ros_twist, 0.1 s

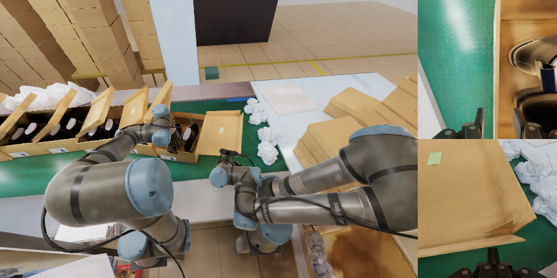R 355 -171 120, 63 -36 -69, -40 -91 10, 0. L 466 141 119, -1 -5 -100, 96 -27 0, 37. Camera -93 -16 912, 62 -4 -79, -9 -100 -2

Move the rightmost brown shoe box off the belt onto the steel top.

right_twist: {linear: {x: 0.054, y: -0.024, z: -0.051}, angular: {x: 0.00, y: 0.00, z: 0.00}}
right_gripper: {position: 0.000}
left_twist: {linear: {x: 0.010, y: 0.017, z: -0.070}, angular: {x: -0.04, y: 0.05, z: 0.00}}
left_gripper: {position: 0.033}
